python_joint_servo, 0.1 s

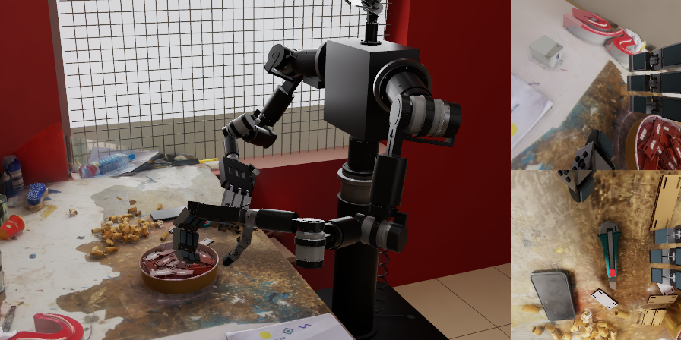R joints 111 -59 -110 -101 -110 -60 113, 364 -146 39, 29 -42 -86, -73 -68 9, 114, tips -112 -40 144, -160 -170 124, -136 -196 130, -109 -214 123. L joints -96 -69 -141 89 -83 -83 -76, 580 375 150, 25 32 -92, 96 -21 19, 58, tips -112 60 135, -120 128 137, -94 145 136, -70 163 128. Camera 938 1678 887, -32 -88 -34, -94 34 0
right.servo_j([1.943, -1.031, -1.927, -1.758, -1.918, -1.043, 1.971])
right.gripper.move(0.114)
right.move_thumb(-0.112, -0.040, 0.144)
right.move_index(-0.160, -0.170, 0.124)
right.move_middle(-0.136, -0.196, 0.130)
right.move_ring(-0.109, -0.214, 0.123)
left.servo_j([-1.681, -1.208, -2.469, 1.553, -1.450, -1.448, -1.324])
left.gripper.move(0.058)
left.move_thumb(-0.112, 0.060, 0.135)
left.move_index(-0.120, 0.128, 0.137)
left.move_middle(-0.094, 0.145, 0.136)
left.move_ring(-0.070, 0.163, 0.128)

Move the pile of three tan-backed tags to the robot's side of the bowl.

right.servo_j([1.935, -1.030, -1.926, -1.767, -1.918, -1.043, 1.975])
right.move_thumb(-0.113, -0.040, 0.144)
right.move_index(-0.159, -0.170, 0.125)
left.gripper.move(0.057)
left.move_thumb(-0.112, 0.061, 0.134)
